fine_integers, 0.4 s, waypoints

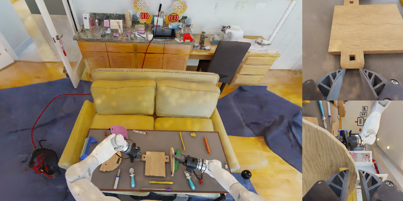R 403 -120 366, 24 97 0, 0 0 100, 14. L 438 127 237, 1 -57 -82, -100 -1 -1, 25. Camera -59 54 1451, 67 1 -74, 5 -100 3
40269,-11991,36588,2510,20934,20903,1354,43761,12719,23652,18805,-18750,5990,2508

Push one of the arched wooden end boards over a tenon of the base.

40301,-11916,36299,2651,20908,20861,0,43671,12541,23121,18811,-18724,5928,2564
